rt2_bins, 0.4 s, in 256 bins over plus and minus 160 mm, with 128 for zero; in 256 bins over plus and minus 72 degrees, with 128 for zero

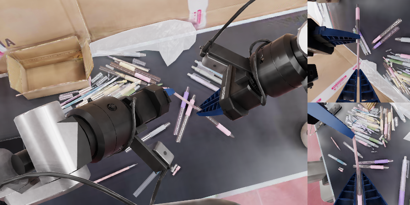R 328 -160 92, -12 65 -75, 85 -32 -42, 9. L 359 -90 138, 40 -68 -62, -9 64 -76, 4. Camera 146 -36 822, 28 -3 -96, -12 -99 0

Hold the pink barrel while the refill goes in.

0 128 128 128 128 128 128 255 125 119 121 128 132 124 255
